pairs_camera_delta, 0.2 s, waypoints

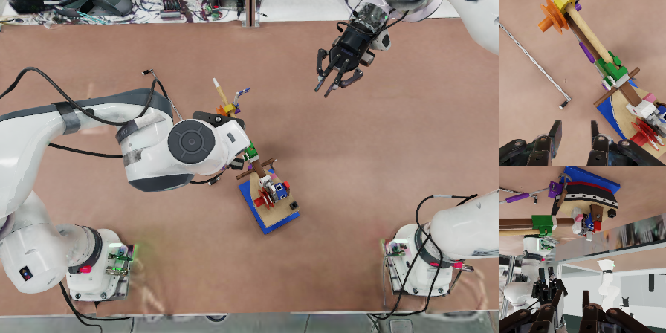R 195 -203 784, -54 83 13, 81 56 -18, 22. L -78 -8 801, 3 7 100, 98 19 -4, 32. Camera 1042, -1 -34 -94

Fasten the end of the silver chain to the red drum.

R: rotation rx=+0.0 ry=-0.1 rz=+0.0 grip=-1 | L: position x=-38 y=-4 z=+19 rotation rx=+0.1 ry=+3.8 rz=+7.5 grip=-1
